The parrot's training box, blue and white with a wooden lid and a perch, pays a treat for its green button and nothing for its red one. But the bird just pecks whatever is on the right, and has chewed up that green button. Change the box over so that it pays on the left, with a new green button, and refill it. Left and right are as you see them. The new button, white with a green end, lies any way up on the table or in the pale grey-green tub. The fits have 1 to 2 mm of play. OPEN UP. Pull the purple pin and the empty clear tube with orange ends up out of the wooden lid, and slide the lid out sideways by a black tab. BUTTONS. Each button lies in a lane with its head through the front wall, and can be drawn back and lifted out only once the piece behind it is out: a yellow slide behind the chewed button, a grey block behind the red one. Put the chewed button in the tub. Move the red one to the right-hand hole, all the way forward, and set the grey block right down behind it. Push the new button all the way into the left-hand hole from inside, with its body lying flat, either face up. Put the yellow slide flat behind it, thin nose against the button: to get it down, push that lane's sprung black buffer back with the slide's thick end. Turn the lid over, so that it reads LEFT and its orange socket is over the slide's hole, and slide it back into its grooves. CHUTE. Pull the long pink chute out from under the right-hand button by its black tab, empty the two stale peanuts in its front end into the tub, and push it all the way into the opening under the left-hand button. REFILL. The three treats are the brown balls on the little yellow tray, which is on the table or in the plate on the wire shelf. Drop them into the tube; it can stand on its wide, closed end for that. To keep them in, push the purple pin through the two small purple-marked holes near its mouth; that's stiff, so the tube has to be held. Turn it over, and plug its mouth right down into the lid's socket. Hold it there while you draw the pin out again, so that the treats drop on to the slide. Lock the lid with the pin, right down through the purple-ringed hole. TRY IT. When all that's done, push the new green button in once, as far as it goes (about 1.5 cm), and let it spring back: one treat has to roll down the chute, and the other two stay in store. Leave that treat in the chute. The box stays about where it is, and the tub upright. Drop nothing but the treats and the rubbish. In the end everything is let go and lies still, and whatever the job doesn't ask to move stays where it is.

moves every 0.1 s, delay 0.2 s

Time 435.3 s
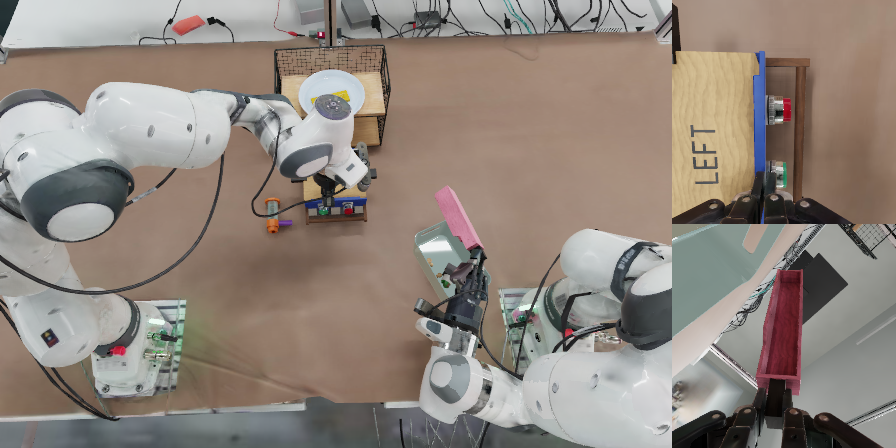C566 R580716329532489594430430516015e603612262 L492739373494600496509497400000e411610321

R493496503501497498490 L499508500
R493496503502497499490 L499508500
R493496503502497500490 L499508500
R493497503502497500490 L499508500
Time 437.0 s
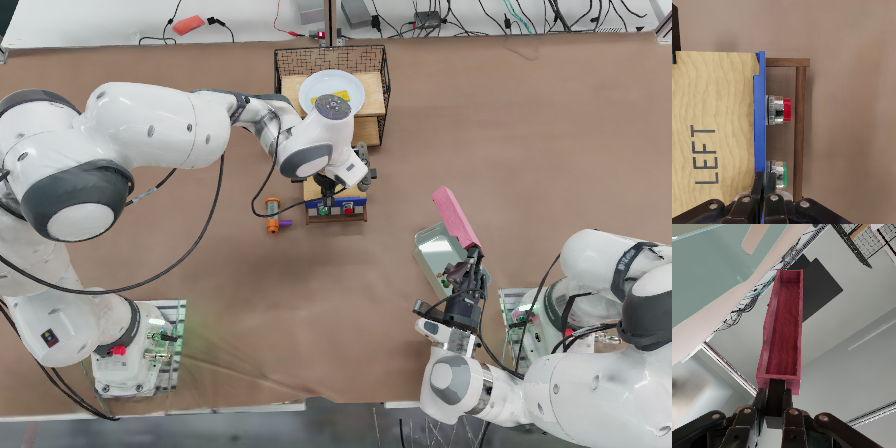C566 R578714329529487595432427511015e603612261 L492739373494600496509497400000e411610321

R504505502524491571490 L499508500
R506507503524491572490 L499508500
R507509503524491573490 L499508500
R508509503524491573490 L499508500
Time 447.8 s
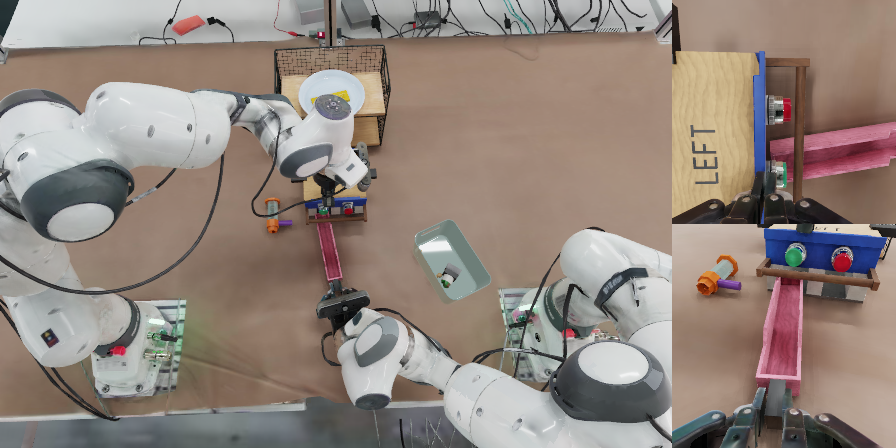C566 R499762322483556581597495524015e589641245 L492739373494600496508497400000e411610321

R498498499 L499508500
R499499503 L499508500
R500500505502501501490 L499508500
R500500507 L499508500
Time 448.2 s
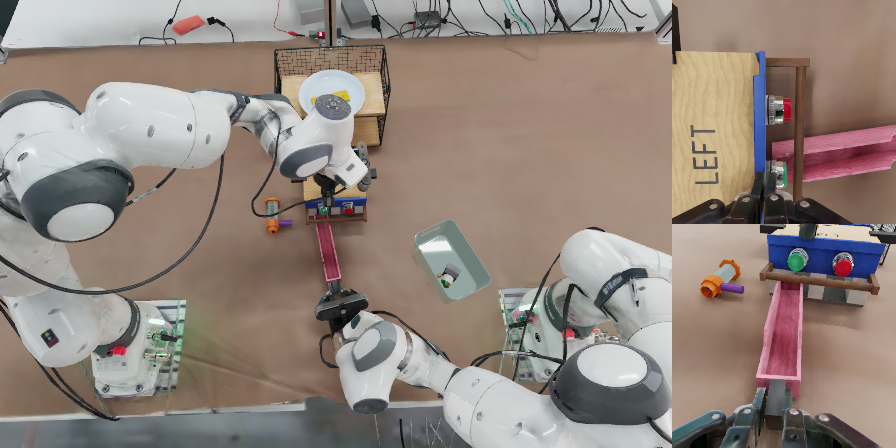C566 R498761322483554582597494524015e589641244 L492739373494600496508497400000e411610321

R500499509 L499508500
R501499510 L499508500
R501499511501501502490 L499508500
R500499511 L499508500
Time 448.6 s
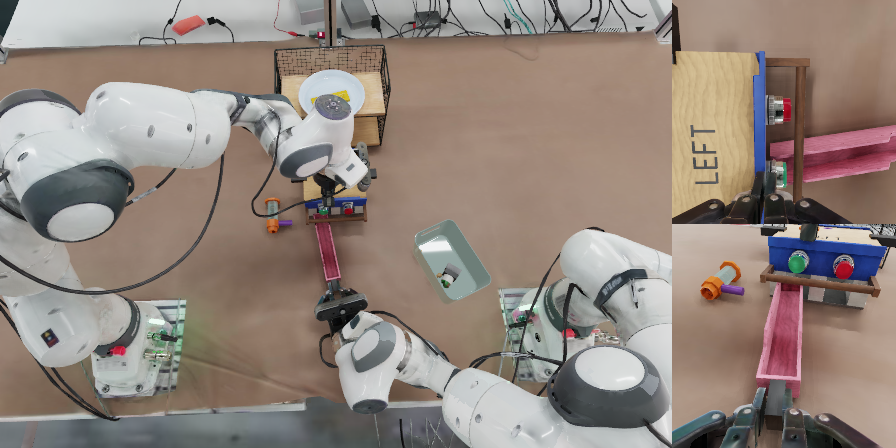C566 R498762322483553583597494524015e589642244 L492739373494600496508497400000e411610321

R500499510 L499508500
R500499508 L499508500
R503499506 L499508500
R505499505 L499508500
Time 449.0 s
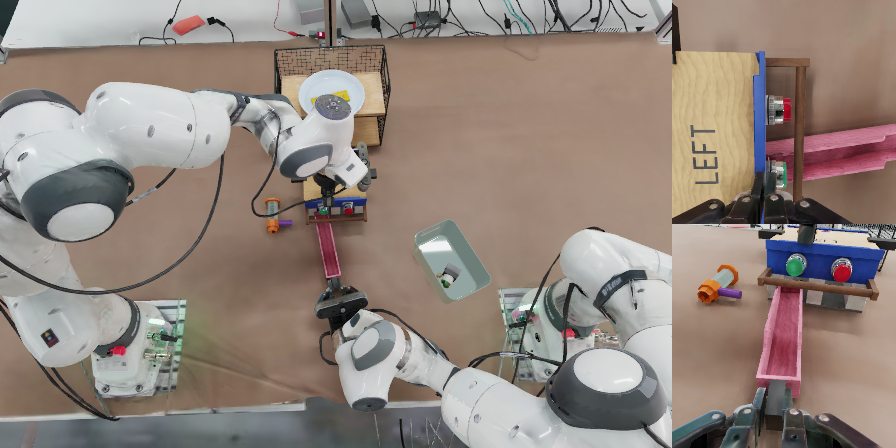C566 R498761324484552584597494523015e589643243 L492739373494600496508497400000e411610321

R508499504 L499508500
R510499504499500503490 L499508500
R513499504499500503490 L499508500
R515499504499500503490 L499508500
R514500504 L499508500
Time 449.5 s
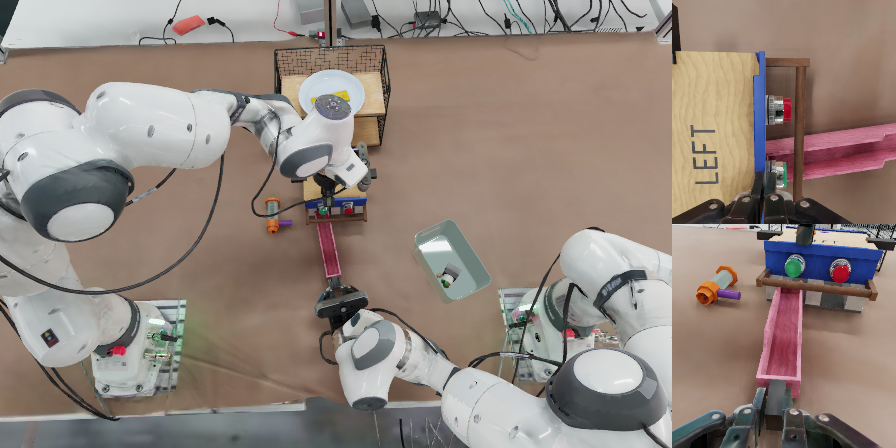C566 R498761324484552584597494523015e589643243 L492739373494600496508497400000e411610321

R511500504 L499508500
R509500504 L499508500
R508500505 L499508500
R507500505 L499508500
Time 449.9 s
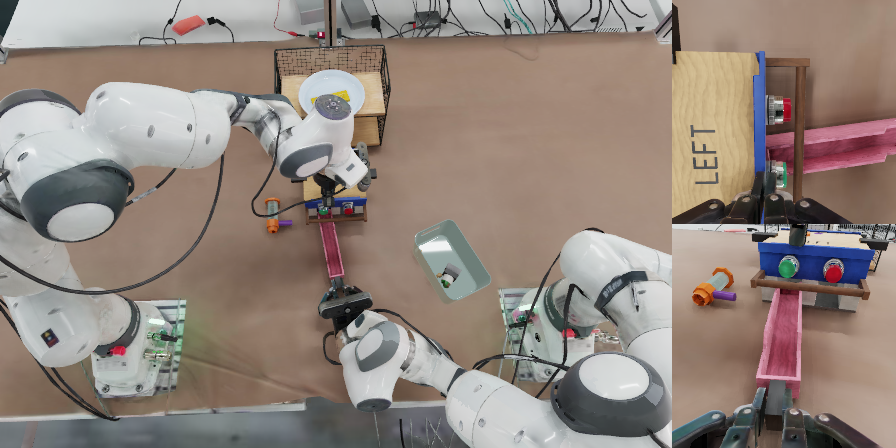C566 R500761324483551584597495522015e590643242 L492739373494600496508497400000e411610321

R507500505 L499508500
R506501503 L499508500
R505501501 L499508500
R504501499 L499508500
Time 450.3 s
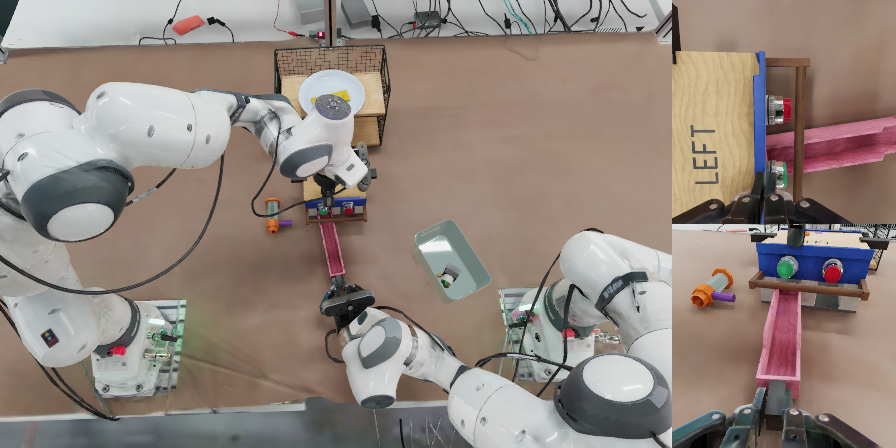C566 R501761325482552584597497523015e591643242 L492739373494600496508497400000e411610321

R503501499 L499508500
R502501499 L499508500
R501501499 L499508500
L499508500
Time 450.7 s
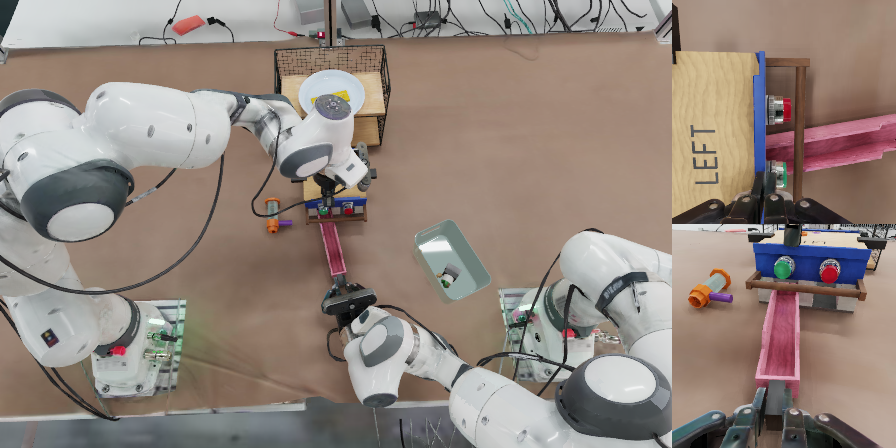C566 R502761326482552584597497523015e591643242 L492739373494600496508497400000e411610321

L499508500
L499508500
L499508500
L499508500
L499508500
L499508500
L499508500
R500501501 L499508500
R500501504500500501490 L499508500
R500501507 L499508500
R499501509500500502490 L499508500
R499501509 L499508500
R498500508 L499508500
R497500507 L499508500
R496500507 L499508500
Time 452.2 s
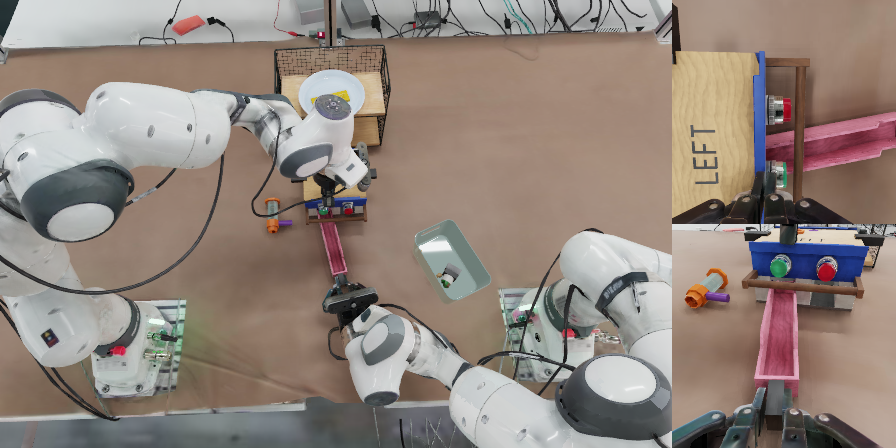C566 R502761326482552583597498522015e591643242 L492739373494600496508497400000e411610321

R496500507501499501514 L499508500
R496500506501499501509 L499508500
R496500505502499500509 L499508500
R496500502 L499508500
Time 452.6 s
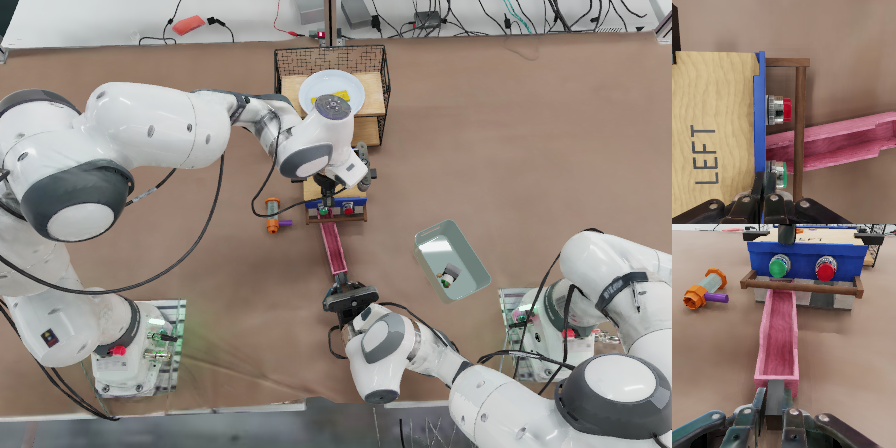C566 R502761327482552583597499522018e591643242 L492739373494600496508497400000e411610321

R495500499 L499508500
R494500498 L499508500
R494499497 L499508500
R495499497 L499508500
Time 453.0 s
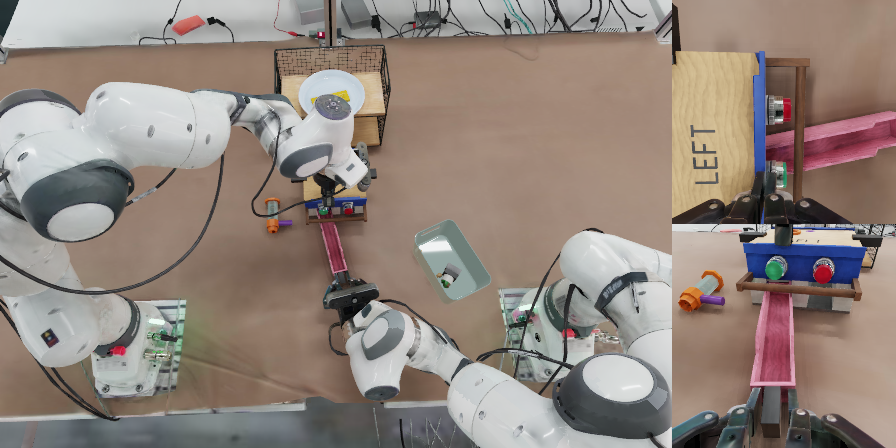C566 R503762329482552584598498522024e590644242 L492739373494600496508497400000e411610321

R496499497 L499508500
R498499498 L499508500
L499508500
L499508500
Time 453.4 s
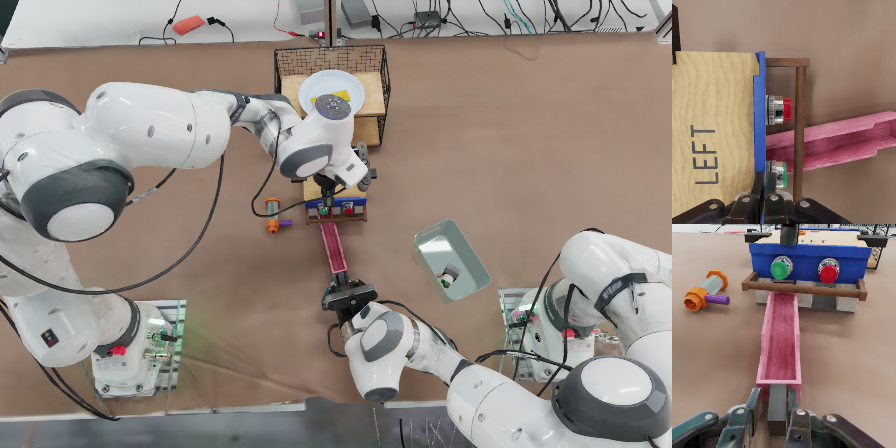C566 R502762328481551584597498523024e591645241 L492739373494600496508497400000e411610321

R501499498 L499508500
R502500496 L499508500
R502501493 L499508500
R503502491 L499508500
R499501493498504500500 L499508500
R494501495496507500500 L499508500
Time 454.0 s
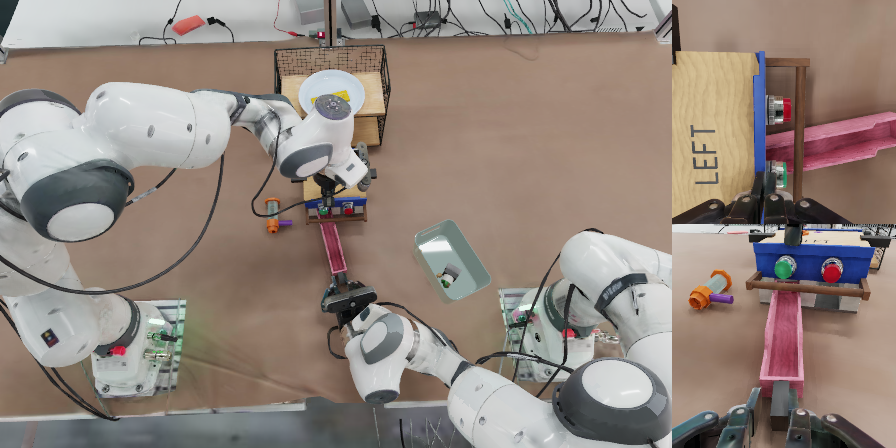C566 R501762327480551584597498524024e591645241 L492739373494600496508497400000e411610321

R490501496494509500500 L499508500
R488503497492511499500 L499508500
R488503497490512498500 L499508500
R489502496489512497500 L499508500
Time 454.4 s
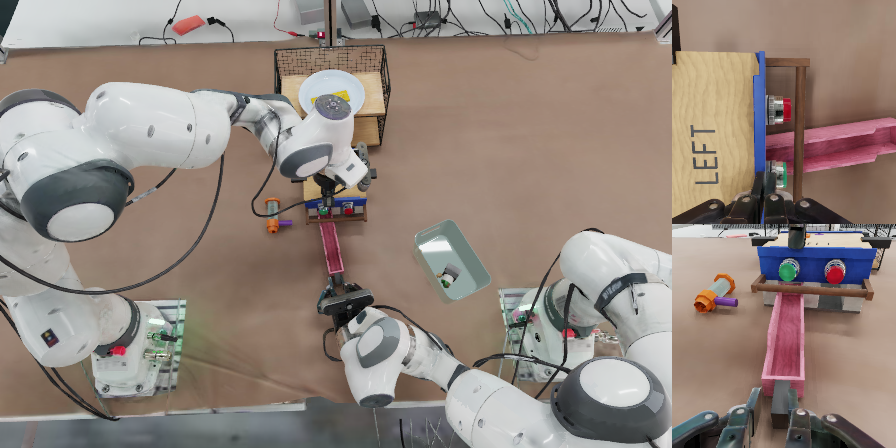C566 R498761326481551584598500522024e590645242 L492739373494600496508497400000e411610321

R489501494488512497500 L499508500
R489499493488512497500 L499508500
R494499492489509497500 L499508500
R499498492491507497500 L499508500
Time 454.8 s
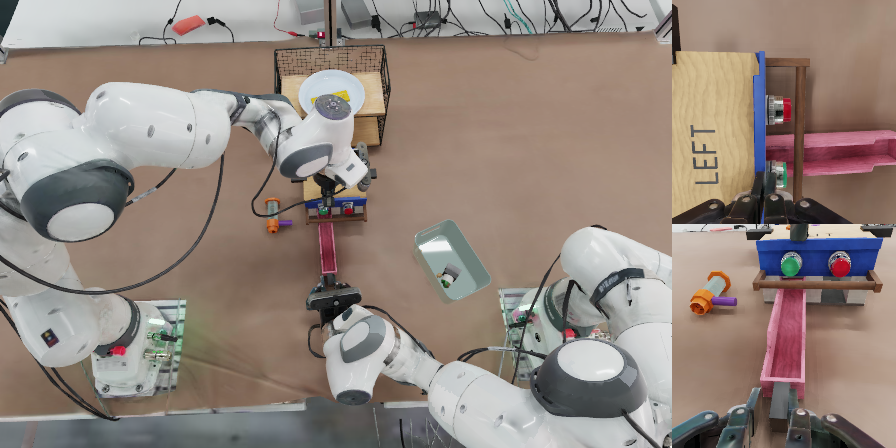C566 R493762327488554583599502513024e584644246 L492739373494600496508497400000e411610321

R504499492493505498500 L499508500
R506499491494504497500 L499508500
R508499495494504497500 L499508500
R508499499494504497500 L499508500
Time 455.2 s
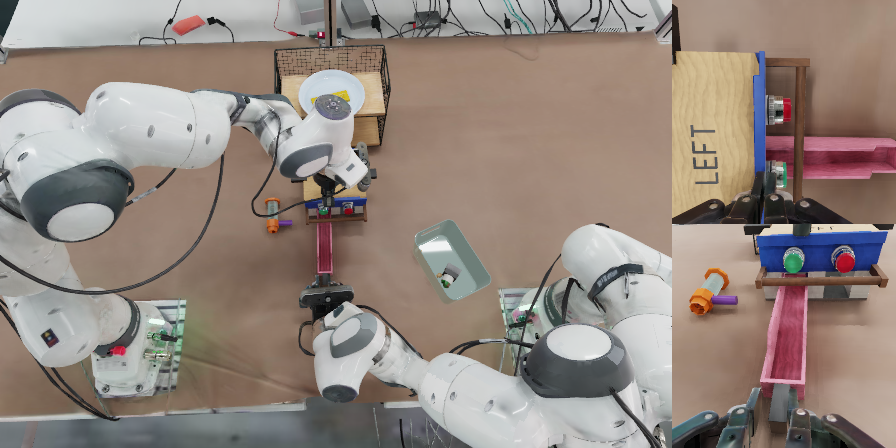C566 R491762327491557581600502509024e581643250 L492739373494600496508497400000e411610321

R507498504495503498500 L499508500
R506498508495502498500 L499508500
R506499505495502498500 L499508500
R506499505495501499500 L499508500
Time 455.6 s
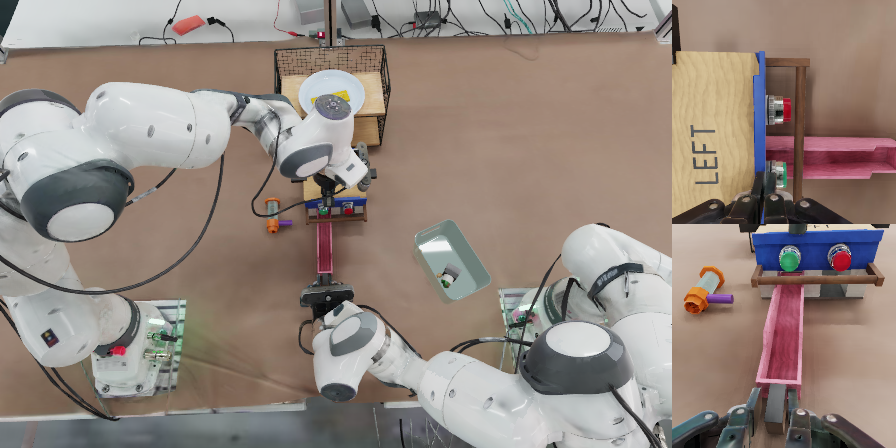C566 R491762328493558581600501508024e581643251 L492739373494600496508497400000e411610321

R506499505495501499500 L499508500
R506499504495501499500 L499508500
R506499506495500499500 L499508500
R506499507495500499500 L499508500
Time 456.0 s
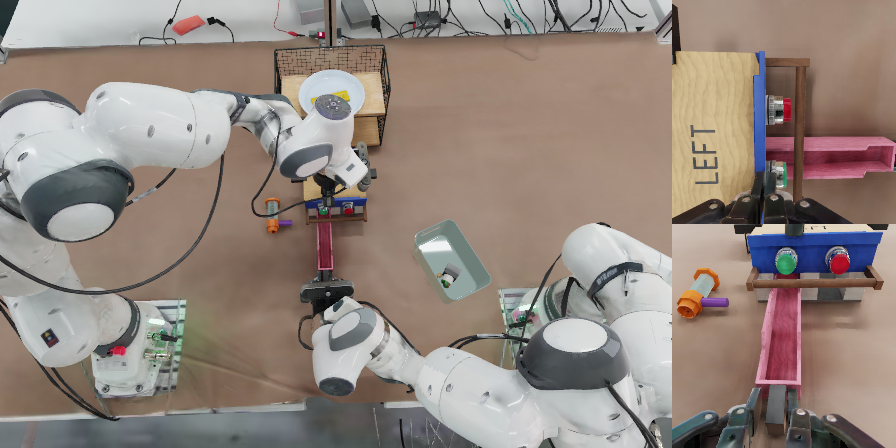C566 R492762330495558581600501506024e580643252 L492739373494600496508497400000e411610321

R506499507495500499500 L499508500
R506498505496500499500 L499508500
R505497502496500499500 L499508500
R504497500496499500500 L499508500
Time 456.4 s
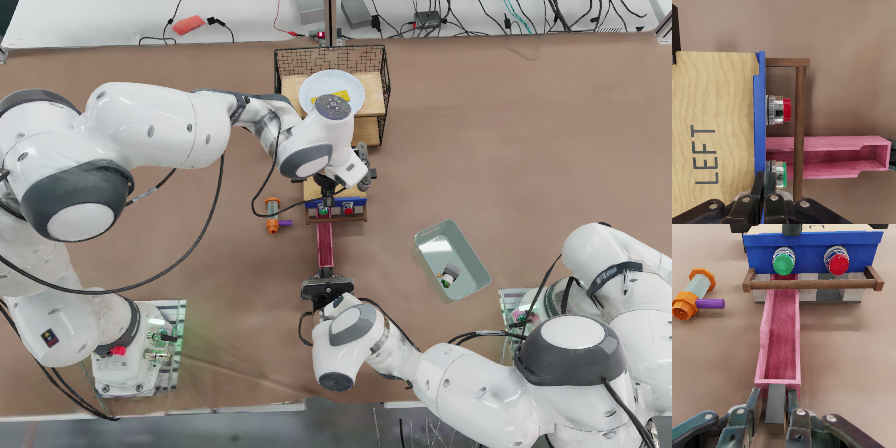C566 R492762332495559581600500506024e579643252 L492739373494600496508497400000e411610321

R504497500496499500500 L499508500
R504497500496499500500 L499508500
R505497499497500499500 L499508500
R504497499 L499508500
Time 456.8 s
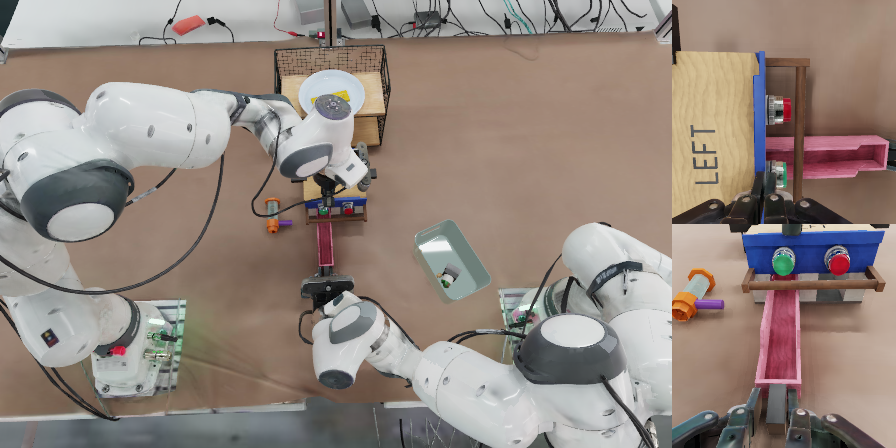C566 R492762332495559580600501506024e579642253 L492739373494600496508497400000e411610321

R502498499 L499508500
L499508500
L499508500
L499508500
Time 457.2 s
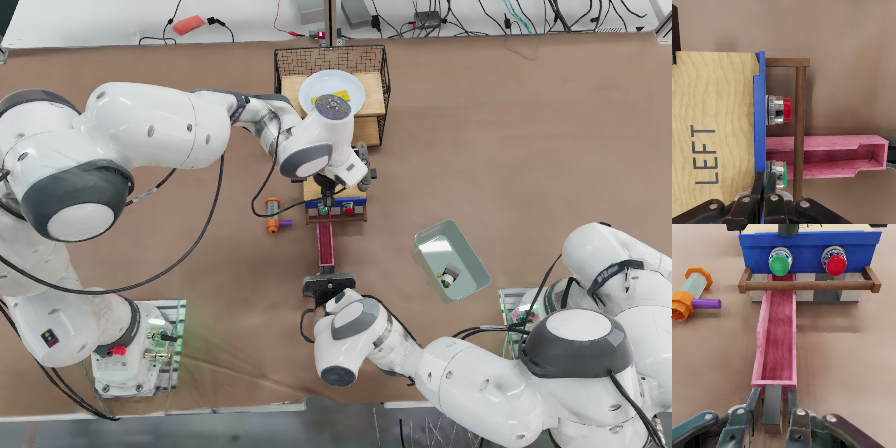C566 R493761332495561579600500506024e580640254 L492739373494600496508497400000e411610321

R500502500 L499508500
R499502500 L499508500
R499502500 L499508500
L499508500
L499508500
L499508500
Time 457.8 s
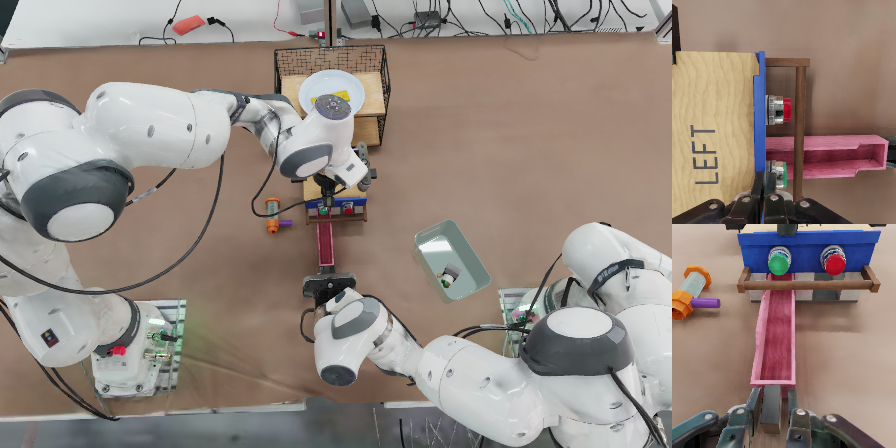C566 R494762332496562578600500506024e580639254 L492739373494600496508497400000e411610321

L499508500
L499508500
R498500504 L499508500
R498499508 L499508500
R497499511 L499508500
R497499514 L499508500
R496498515 L499508500
R495497515 L499508500
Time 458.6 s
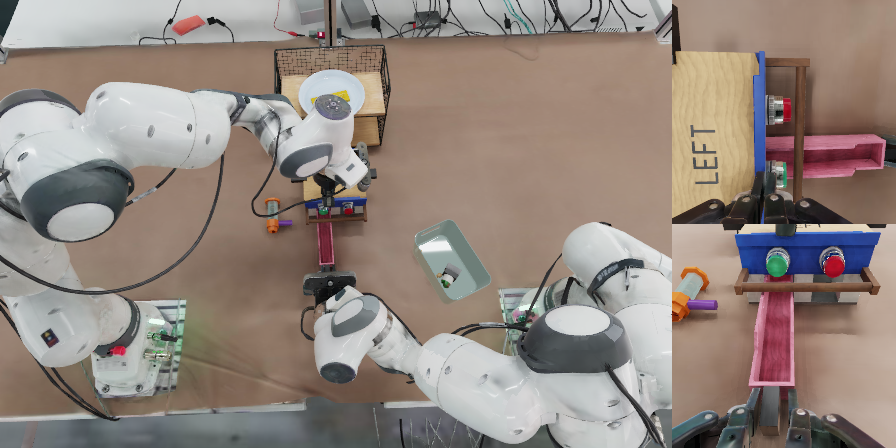C566 R494762334496562579600499505024e579639255 L492739373494600496508497400000e411610321

R494497515 L499508500
R494496515 L499508500
R495496515 L499508500
R495496515 L499508500
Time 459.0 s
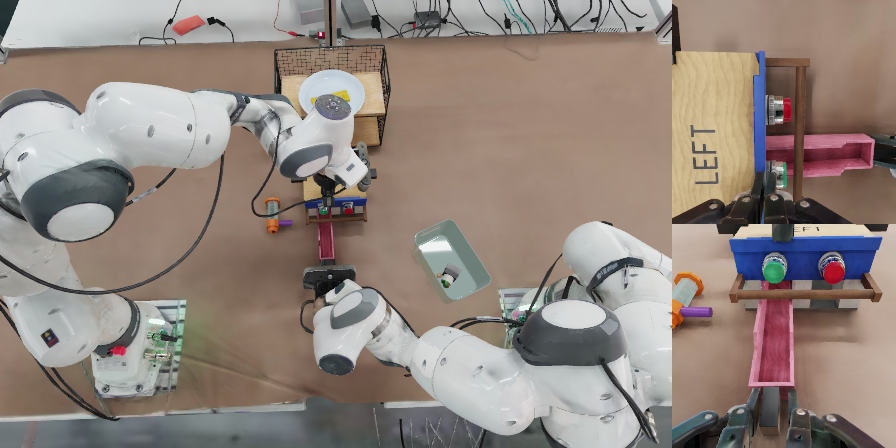C566 R494761338497562579600499504024e578639257 L492739373494600496508497400000e411610321

R495496515 L499508500
R496496516 L499508500
R497496517 L499508500
R497497517 L499508500
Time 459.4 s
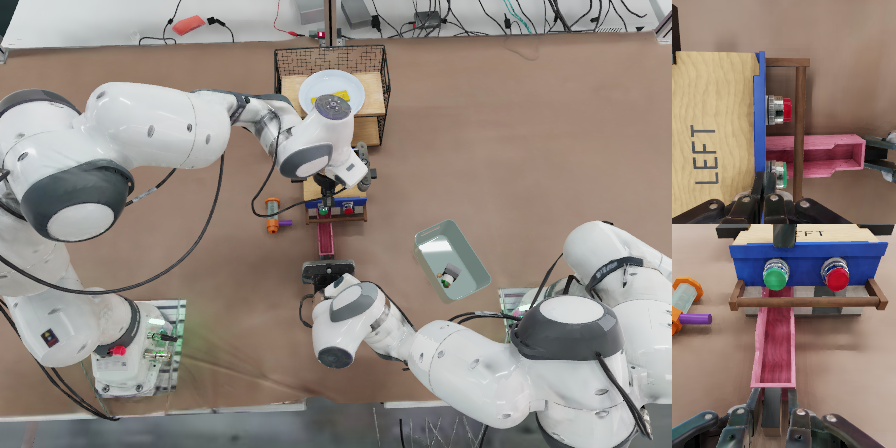C566 R493761341497562579600499505024e577639258 L492739373494600496508497400000e411610321

R497497515 L499508500
R497498514 L499508500
R498498513 L499508500
R498498512 L499508500
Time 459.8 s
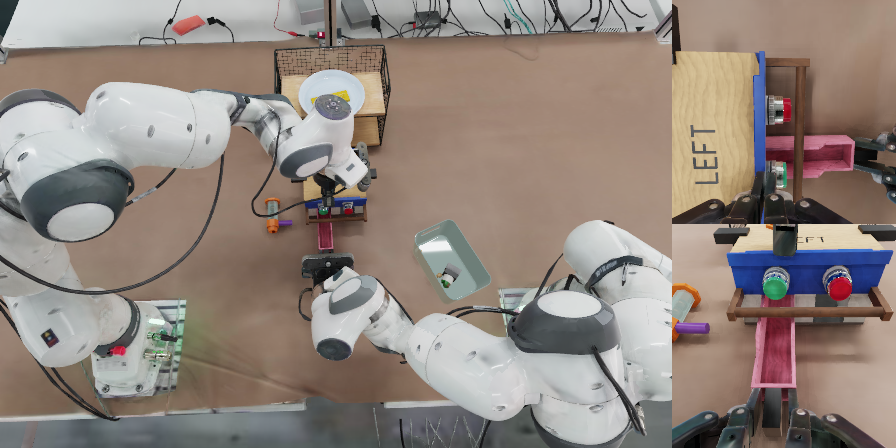C566 R493760344497562578600499504024e576639259 L492739373494600496508497400000e411610321

R498499510 L499508500
R498499508 L499508500
R498499506 L499508500
R498499505 L499508500
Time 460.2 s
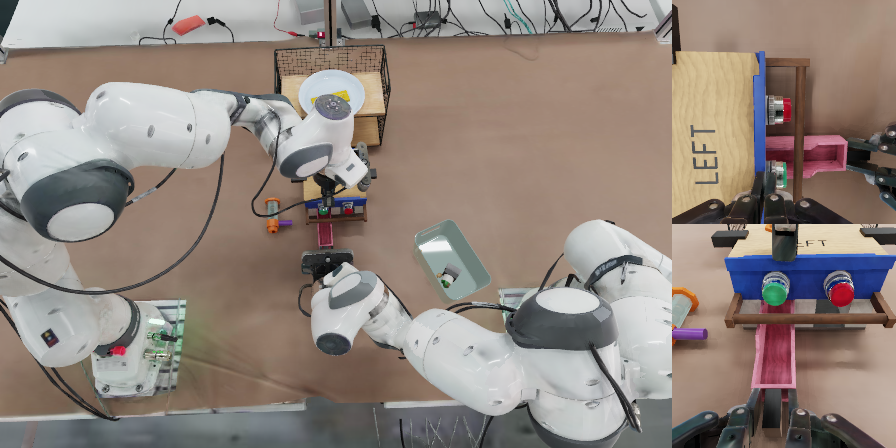C566 R493760347497562578600499504024e575639260 L492739373494600496508497400000e411610321

R498499505 L499508500
R499499504 L499508500
R500499503 L499508500
L499508500
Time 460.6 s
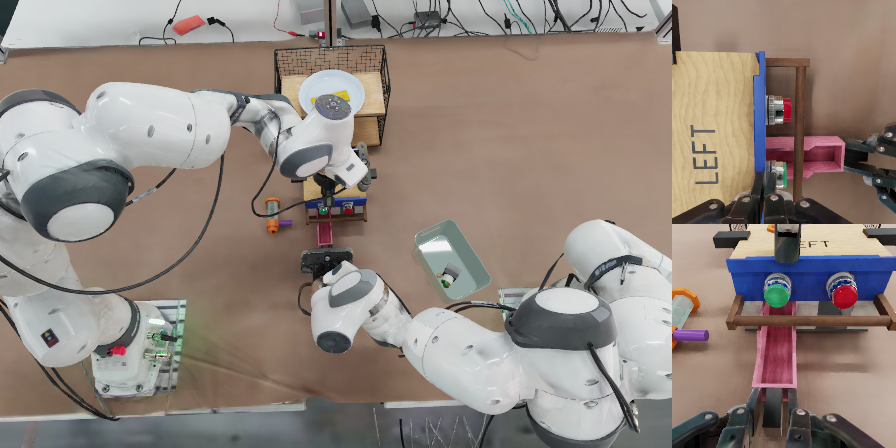C566 R492760347496562578600499505024e575640260 L492739373494600496508497400000e411610321

L499508500
R501499498 L499508500
R501500498 L499508500
L499508500
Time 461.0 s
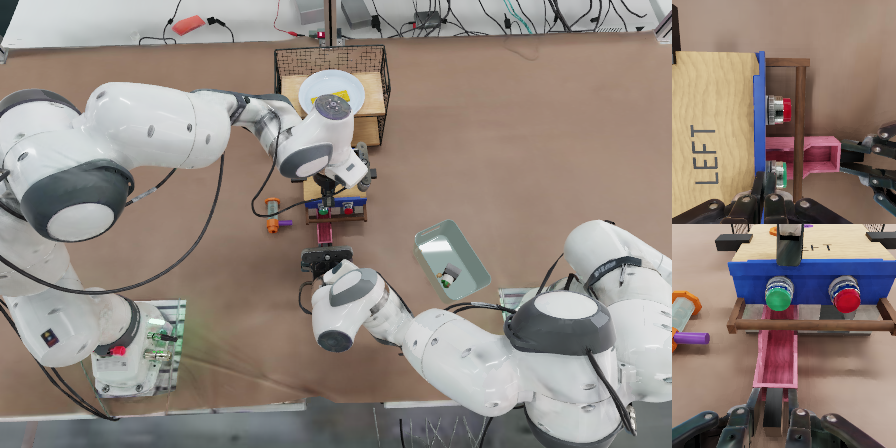C566 R492760348495561579600499506024e575641259 L492739373494600496508497400000e411610321

L499508500
L499508500
L499508500
L499508500
L499508500
L499508500
L499508500
L499508500
L499508500
L499508500
L499508500
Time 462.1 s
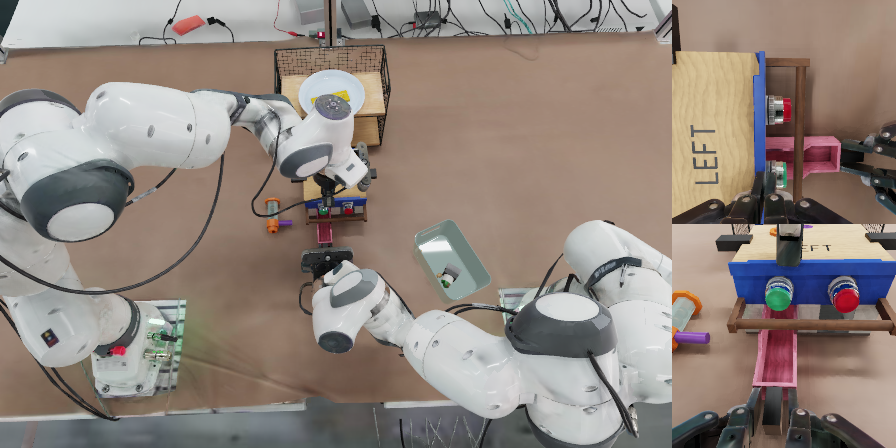C566 R492760348495561579600499506024e575641259 L492739373494600496508497400000e411610321

L499508500
R500502496 L499508500
R501504494 L499508500
R501504494 L499508500
R500504494 L499508500
R500502501 L499508500
R500500508 L499508500
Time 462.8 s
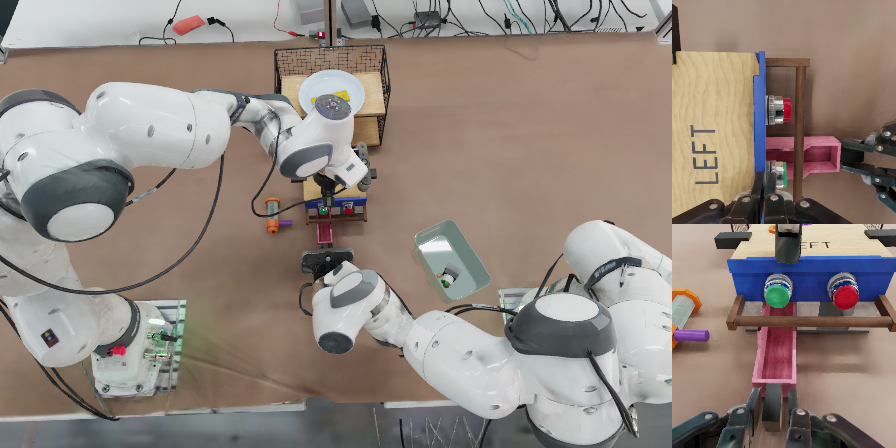C566 R492760347495561579600500506024e575641259 L492739373494600496508497400000e411610321

R500500514 L499508500
R499499519 L499508500
R498499523 L499508500
R497499524 L499508500
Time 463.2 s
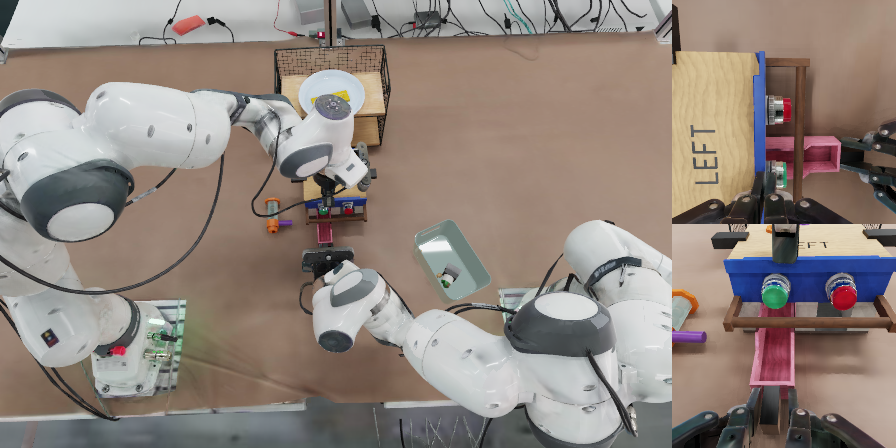C566 R493760349496561579600500505024e575641259 L492739373494600496508497400000e411610321

R497500519 L499508500
R496500517501497499500 L499508500
R496500515501497498500 L499508500
R496500514501497498500 L499508500
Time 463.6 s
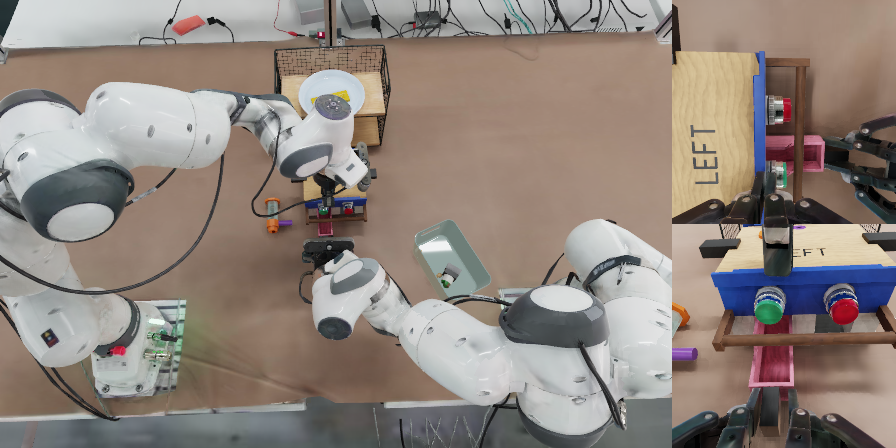C566 R493760354497562578600501503024e573641262 L492739373494600496508497400000e411610321

R496500512501497498500 L499508500
R495499512501497498500 L499508500
R495499513501497498500 L499508500
R495499514502497498500 L499508500
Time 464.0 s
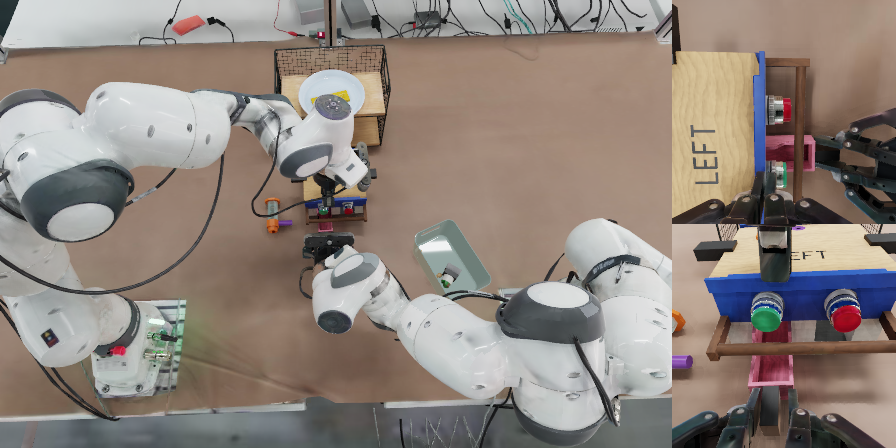C566 R493760357497563578600501503024e572641263 L492739373494600496508497400000e411610321

R495499513502497498500 L499508500
R495499511502497498500 L499508500
R495499509502497498500 L499508500
R495499508502497498500 L499508500
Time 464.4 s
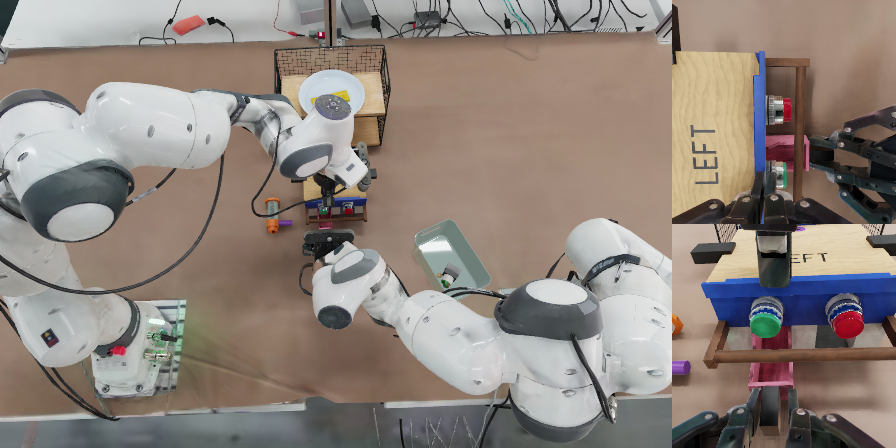C566 R493760359497563578600502503024e571641264 L492739373494600496508497400000e411610321

R495499508502497498500 L499508500
R495499508502497498500 L499508500
R495499507502497498500 L499508500
R495500505502498499500 L499508500
R496500502 L499508500
